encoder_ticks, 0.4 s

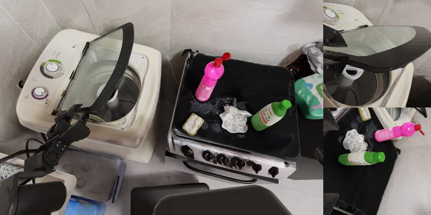R joints 33 -23 -79 -154 -17 74 80, 262 -436 228, 74 31 -60, 38 -92 -1, 108. L joints 38 38 27 -148 -18 37 -35, 411 363 131, 85 -9 -52, -47 -54 -69, 28. Camera 151 60 735, 40 -1 -92, -2 -100 0
2419,1784,1153,298,1855,2888,2964,108,2479,2477,2350,366,1843,2475,1650,28

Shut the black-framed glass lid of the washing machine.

2419,1784,1153,298,1855,2888,2964,108,2493,2518,2271,343,1762,2507,1692,28
